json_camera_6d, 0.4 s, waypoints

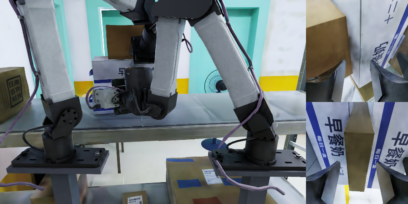R -70 -39 734, -35 -23 91, -3 -96 -26, 64. L -67 -156 730, -20 23 95, 11 97 -22, 43. Camera 280, -1 -95 -30
{"right": {"position": [-0.070, -0.039, 0.734], "rotation": [-0.935, 0.124, -0.332, -0.035, -0.965, -0.262], "gripper": 0.064}, "left": {"position": [-0.067, -0.156, 0.730], "rotation": [0.974, -0.065, 0.216, 0.112, 0.970, -0.216], "gripper": 0.043}}

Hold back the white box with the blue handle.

{"right": {"position": [-0.073, -0.042, 0.743], "rotation": [-0.927, 0.130, -0.352, -0.036, -0.964, -0.262], "gripper": 0.064}, "left": {"position": [-0.069, -0.133, 0.737], "rotation": [0.976, -0.061, 0.207, 0.112, 0.963, -0.245], "gripper": 0.042}}
